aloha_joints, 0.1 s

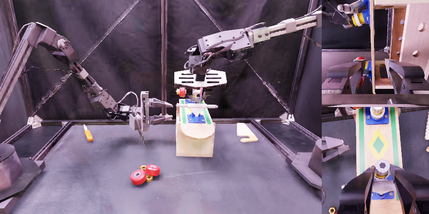R joints -7 7 8 -42 77 98, 191 -102 202, 64 -7 -76, -10 -100 1, 21. L joints 45 34 22 -122 70 -120, 264 -19 127, -9 -100 -1, 1 1 -100, 35. Camera -467 43 409, 94 -4 -34, -4 -100 0
[0.793, 0.589, 0.381, -2.130, 1.218, -2.093, 0.62, -0.114, 0.123, 0.145, -0.726, 1.342, 1.718, 0.36]

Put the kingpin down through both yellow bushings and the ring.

[0.786, 0.594, 0.374, -2.137, 1.216, -2.090, 0.60, -0.112, 0.120, 0.150, -0.730, 1.341, 1.722, 0.59]
